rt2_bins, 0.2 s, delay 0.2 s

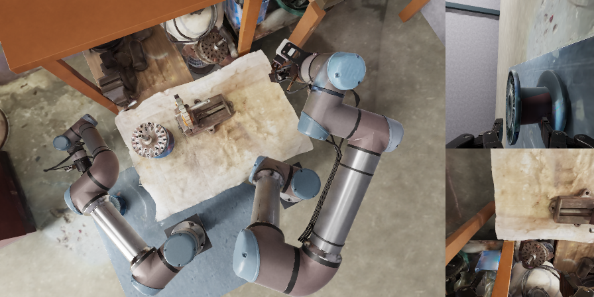R 375 -317 772, 51 -2 -86, 1 100 -2, 88. L 439 636 109, -97 0 -23, 23 3 -97, 50. Camera 110 35 1559, 15 -7 -99, -45 -90 0

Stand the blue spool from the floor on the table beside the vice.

0 128 128 128 128 128 128 0 128 128 128 128 128 128 109
